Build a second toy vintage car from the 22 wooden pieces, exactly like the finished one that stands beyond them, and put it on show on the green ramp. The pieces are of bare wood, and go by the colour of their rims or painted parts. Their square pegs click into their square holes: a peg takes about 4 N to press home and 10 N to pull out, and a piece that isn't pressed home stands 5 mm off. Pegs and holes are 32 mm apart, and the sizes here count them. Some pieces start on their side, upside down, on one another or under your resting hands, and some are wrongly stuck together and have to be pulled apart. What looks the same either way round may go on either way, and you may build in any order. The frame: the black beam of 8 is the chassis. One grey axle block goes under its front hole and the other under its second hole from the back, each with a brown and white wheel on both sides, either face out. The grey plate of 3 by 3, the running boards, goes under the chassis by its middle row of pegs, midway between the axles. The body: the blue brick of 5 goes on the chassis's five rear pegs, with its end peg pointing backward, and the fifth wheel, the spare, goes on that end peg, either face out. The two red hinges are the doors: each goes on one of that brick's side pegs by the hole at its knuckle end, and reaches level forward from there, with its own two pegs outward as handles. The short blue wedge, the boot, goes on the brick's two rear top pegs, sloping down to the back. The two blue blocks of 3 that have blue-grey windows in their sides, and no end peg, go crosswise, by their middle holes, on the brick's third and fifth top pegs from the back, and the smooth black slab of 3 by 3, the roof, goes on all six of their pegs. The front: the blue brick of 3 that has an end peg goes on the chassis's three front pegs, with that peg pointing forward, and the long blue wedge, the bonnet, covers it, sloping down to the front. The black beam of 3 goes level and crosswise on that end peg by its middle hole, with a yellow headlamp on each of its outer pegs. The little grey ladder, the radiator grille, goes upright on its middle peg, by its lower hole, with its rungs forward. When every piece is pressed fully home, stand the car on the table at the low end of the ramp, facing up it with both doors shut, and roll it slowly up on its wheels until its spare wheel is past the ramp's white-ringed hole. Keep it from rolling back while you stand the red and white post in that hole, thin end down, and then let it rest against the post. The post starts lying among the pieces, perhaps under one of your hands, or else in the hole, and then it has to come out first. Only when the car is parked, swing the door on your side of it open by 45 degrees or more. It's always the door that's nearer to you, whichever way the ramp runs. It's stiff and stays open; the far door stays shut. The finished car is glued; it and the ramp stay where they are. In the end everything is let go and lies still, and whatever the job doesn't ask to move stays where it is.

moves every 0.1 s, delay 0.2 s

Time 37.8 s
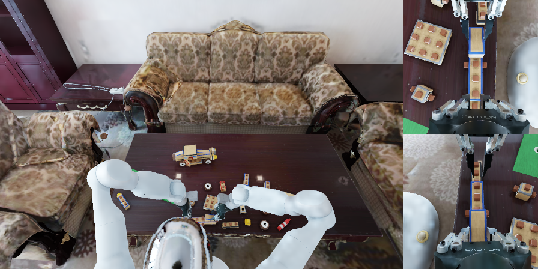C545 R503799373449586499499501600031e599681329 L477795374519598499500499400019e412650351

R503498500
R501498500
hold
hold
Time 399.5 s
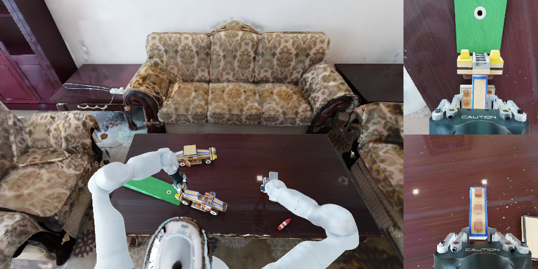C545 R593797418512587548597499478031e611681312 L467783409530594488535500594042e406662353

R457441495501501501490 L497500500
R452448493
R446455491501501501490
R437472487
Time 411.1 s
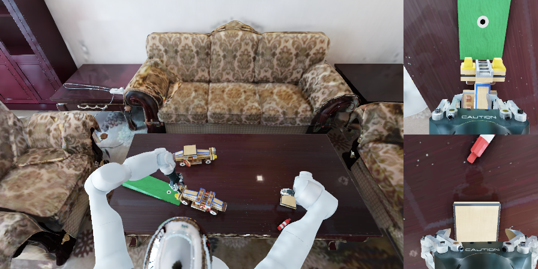C545 R632806405509597524406500534100e594668332 L464783409530595488536500593042e403662352

R500507502
R500506503
R500506503
R499507502
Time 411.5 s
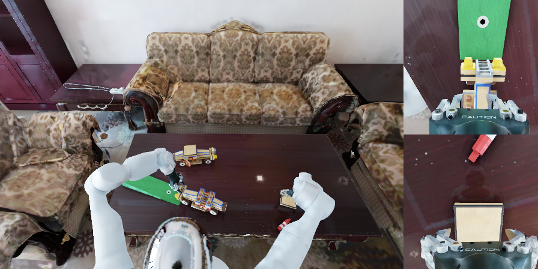C545 R632809406509597524406500534100e594672333 L464783409530595488536500593042e403662352

R500507502500501500500
R499505502
R499502501
hold
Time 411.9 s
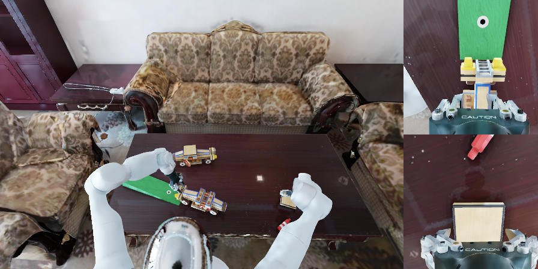C545 R632812407509597524406500535100e593674334 L464783409530595488536500593042e403662352

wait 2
R500503501499499499500
R500505501
R500507501
R501507501
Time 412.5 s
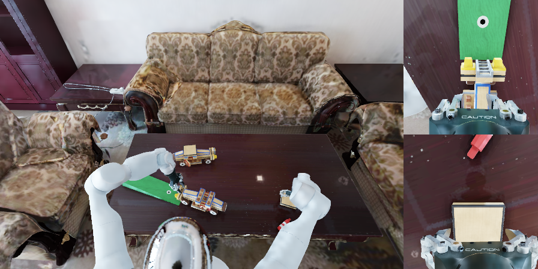C545 R632812407509597524406501535100e592675335 L464783409530595488536500593042e403662352

R500505501
R500505502
R500506502
R499505501
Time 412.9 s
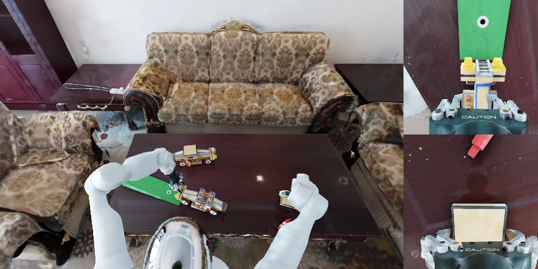C545 R633815407510597523406501534100e592678335 L464783409530595488536500593042e403662352

R499502501500500501460
R499501501500500501460
R500501500500500500460
R499500500500500500460
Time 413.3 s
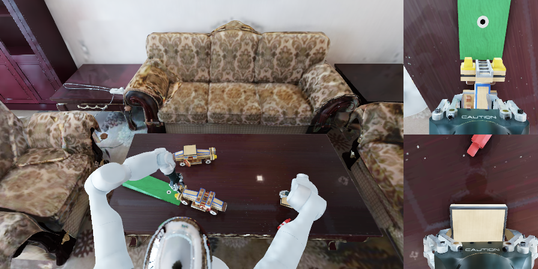C545 R633816408509597523406501534095e591680336 L464783409530595488536500593042e403662352

R499500500500500500460
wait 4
R495489499
R491477498
R476462497
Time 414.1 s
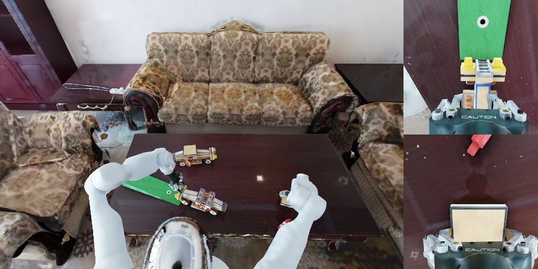C545 R632816407509597523406501534095e591678336 L464783409530595488536500593042e403662352

R463455493
R447458492
R443462491
R437470492
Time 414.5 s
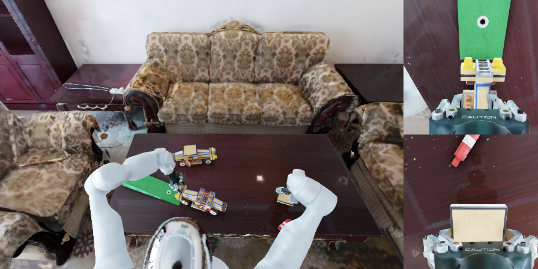C545 R621801406510597523406501535095e592662332 L464783409530595488536500593042e403662352

R435476495e494472492
R433481495e493479494
R431481496
R432481497
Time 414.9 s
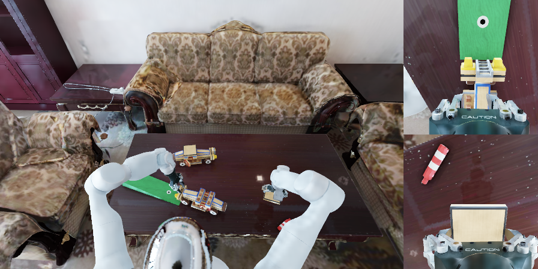C545 R596789403510597523406502535095e588647329 L464783409530595488536500593042e403662352

R433482497
R434485497e484490506
R433487497e484494507
R431490498
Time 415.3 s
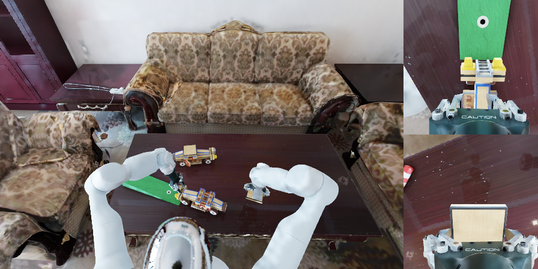C545 R572783402510597523406501535095e581640331 L464783409530595488536500593042e403662352

R431493499500499501490
R432495499
R433496500
R433496500e478513517
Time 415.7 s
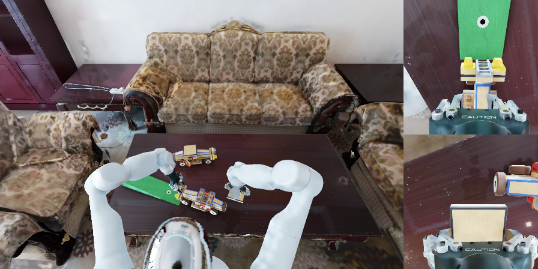C545 R541778401509597523406500535095e570639336 L464783409530595488536500593042e403662352

R433496501e481519517
R436497501
R440496501
R460501503e488521513
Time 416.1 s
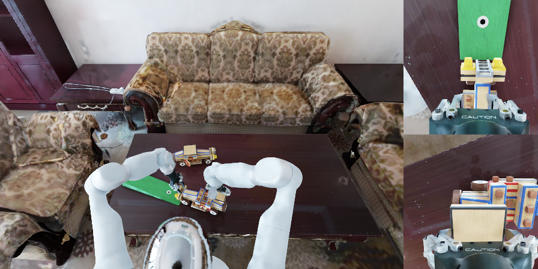C545 R514777400509597523406501535095e560643343 L464783409530595488536500593042e403662352

R474506504e501526511
R489513501
R495514502
R500509503e506514504
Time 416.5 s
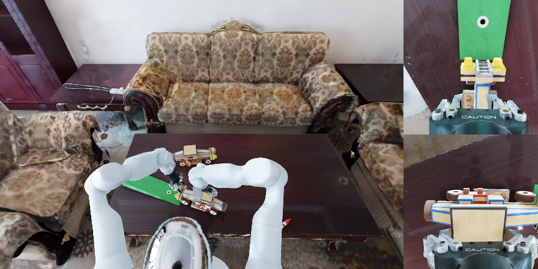C545 R498779399509597523406501534095e553650348 L464783409530595488536500593042e403662352

R501503502e507510502
R500499502
R500499503
R501499503
